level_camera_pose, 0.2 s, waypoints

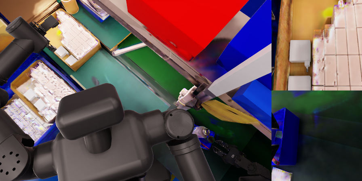R 446 965 -69, -23 90 37, -50 22 -84, 25. L -499 861 499, -15 94 30, 69 32 -65, 72. Camera 1056, 0 97 25, 100 0 0
R612741233477590537450522416025 L375715375485594530569532435072

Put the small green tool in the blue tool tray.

R612741233477590537451522416025
